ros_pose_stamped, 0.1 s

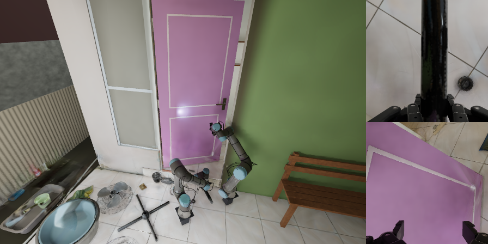R 366 -184 920, 71 -34 -62, -66 1 -75, 88. L 147 -28 217, -2 0 -100, 5 100 0, 39. Camera -954 787 1932, 79 -36 -50, -40 -91 2
right_pose: {position: {x: 0.3663, y: -0.1845, z: 0.9195}, orientation: {x: -0.581, y: 0.687, z: -0.397, w: 0.178}}
right_gripper: {position: 0.0876}
left_pose: {position: {x: 0.1469, y: -0.0283, z: 0.2170}, orientation: {x: -0.024, y: -1.000, z: -0.001, w: 0.010}}
left_gripper: {position: 0.0388}

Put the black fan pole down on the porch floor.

right_pose: {position: {x: 0.3664, y: -0.1844, z: 0.9194}, orientation: {x: -0.581, y: 0.687, z: -0.398, w: 0.178}}
left_pose: {position: {x: 0.1343, y: -0.0153, z: 0.1241}, orientation: {x: 0.002, y: -1.000, z: -0.002, w: 0.010}}
left_gripper: {position: 0.0000}
